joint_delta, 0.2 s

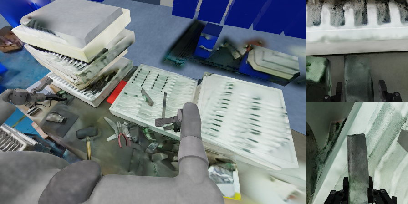R joints 43 89 -68 -79 1 -20 57, 330 -549 109, 13 10 -99, 98 13 15, 23. L joints -35 41 37 -68 -30 43 -28, 577 297 75, 54 -30 -79, -48 -88 0, 52. Camera 30 -406 888, 53 0 -85, 1 -100 1

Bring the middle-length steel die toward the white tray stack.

R500500500500500500500477 L510522487460487527502501
